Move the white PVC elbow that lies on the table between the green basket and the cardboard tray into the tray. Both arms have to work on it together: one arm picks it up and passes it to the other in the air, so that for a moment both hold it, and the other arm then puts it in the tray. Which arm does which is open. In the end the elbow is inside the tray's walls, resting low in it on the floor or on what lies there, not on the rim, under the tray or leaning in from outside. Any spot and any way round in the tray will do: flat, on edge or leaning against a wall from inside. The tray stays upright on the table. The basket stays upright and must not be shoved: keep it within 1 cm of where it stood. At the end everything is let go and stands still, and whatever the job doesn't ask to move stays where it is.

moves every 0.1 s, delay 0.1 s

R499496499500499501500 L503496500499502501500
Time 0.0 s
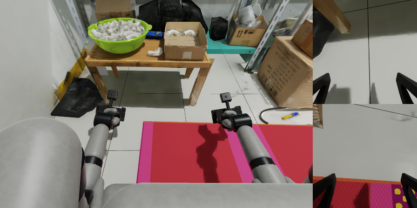C546 R589655383515565575597476501089e578604265 L444653384486563577598522500089e456604264

R499493498500498502500 L507493500499504501500
R498482497500495505500 L512484500497508503500
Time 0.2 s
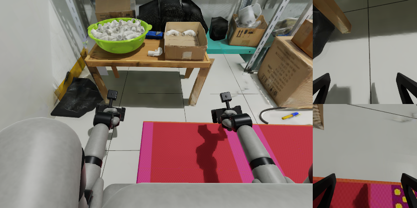C546 R588654383514564576597476502090e579604265 L444652384486563576597522499089e456603264

R498476494499494507500 L519480499495511504500
R498466493500492508500 L522469501495515506495
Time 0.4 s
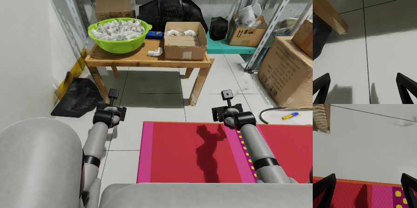C546 R587649383509564576598481505090e581603263 L447650383489565575597524493089e453603264

R495462493500490509500 L521462502495517507495
R495461492500490510500 L522461502494517508494
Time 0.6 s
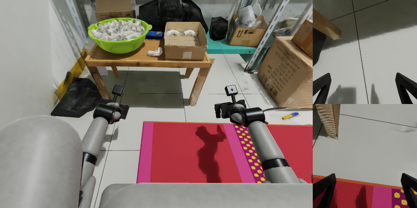C546 R586641382500564577598487511090e584603261 L452644383495568573594527481086e449600265

R496461492500490510500 L522462501494517508500
R494462492500490510500 L523462501494517508500
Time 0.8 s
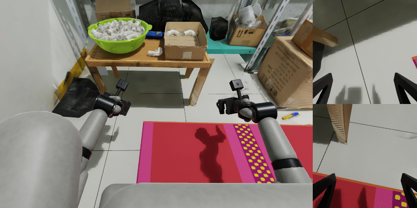C546 R585630381487562577598495520090e589601259 L458635382502573569588531465081e442594268

R494462492500490509500 L521461501494517508500
R494461492501489510500 L521461502494517508495
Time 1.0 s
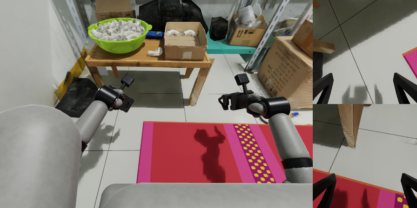C546 R584624380480561577597500525090e591600259 L462630382505575566584533456081e439590271

R494458493501489510500 L521460502495517508495
R494458493501490509500 L521460502495517508494
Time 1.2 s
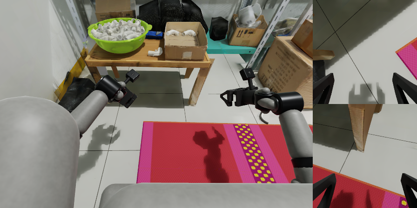C546 R583616378470558575595507532090e594598258 L467624382509579561576534444077e435582275

R492456495501490510500 L521459502494517508500
R493455495501490510500 L521459502494517509495
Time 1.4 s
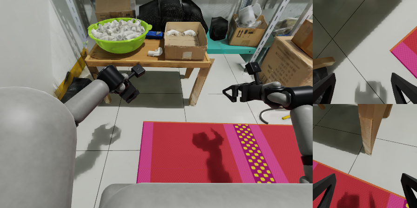C546 R582608376461555574591513538090e596596259 L472617381513582556566535433074e432573279

R494455495501490510500 L520459503495516509500
R493454495501489510500 L520461502495516508493
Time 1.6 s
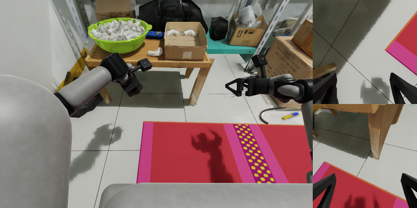C546 R581600375452552571587520544090e599594260 L478609381515585550555535424071e431564284

R493455494501489510500 L523461502495516508495
R494454495502490509500 L525461503495517508492
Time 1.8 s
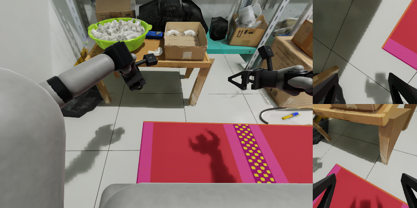C546 R579590374443547568582525552090e601591262 L481603380515589544545533417066e431554288

R496457495501490510500 L526461503494517507495
R496457494500490510500 L530461502494518507492
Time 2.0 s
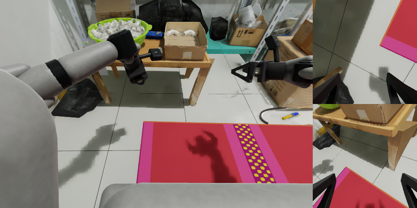C546 R577581373435542564576529558090e602589265 L485597380514592537533531411061e433546291

R496455494501490510500 L530461502495518507495
R495453495501490510500 L530462501495518507492
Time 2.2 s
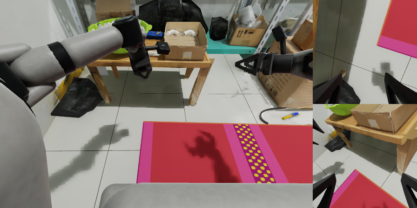C546 R576573372428537559570534563090e604585267 L491590380514594531520528406055e437538293

R496455495501490510500 L529463500494518507495
R497459495501492509500 L527468500495516507494
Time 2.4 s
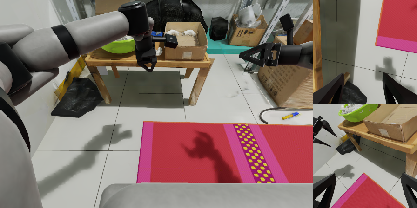C546 R575564371422531554562538568090e606582270 L496583379513596525507524403050e441532295

R497463495501493508500 L525472500496514506500
R497475496500494506500 L518482499497510504500
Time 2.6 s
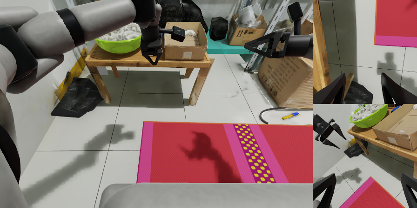C546 R574557370417526550556541572090e606578272 L501576379512597520496521402047e445527297

R499482497500496504500 L511488499498506503500
R500492499499498502500 L505495499498503502500
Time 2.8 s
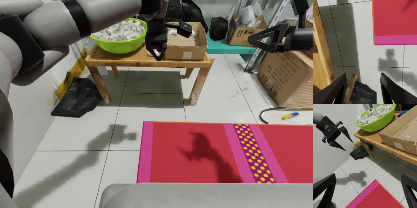C546 R574551369415522547552542574090e607576274 L505572379510598517489518402046e448525298

R500497499e504495499 Le504493500
Re504496498
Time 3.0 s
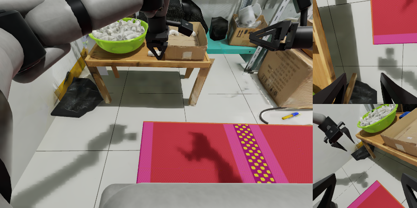C546 R574551369414522546551543575090e607576274 L504572379509598517489518402046e448524298

L502500500
R502501502 L503500500
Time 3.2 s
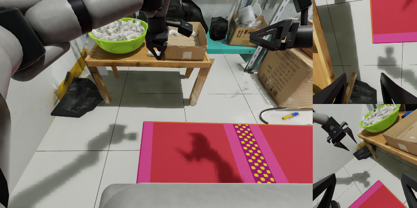C546 R573550368414522545550543575090e608575274 L504572379509598516489517402046e449523298

R502501502 L503500500
L502500500
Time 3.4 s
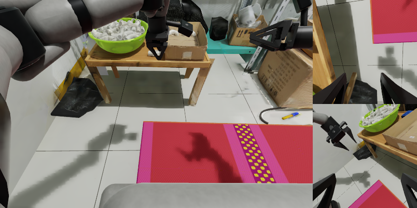C546 R574551368414522545550544575090e608575274 L504572379509598516488517402046e449523298

hold
hold
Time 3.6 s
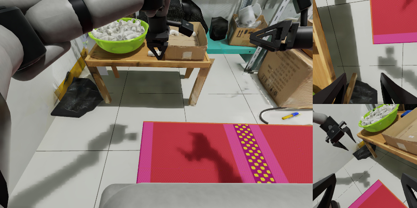C546 R574551369414522546550544574090e608575274 L505572379509598516488517402046e449523298

hold
B505501500
B510501500
B514502500
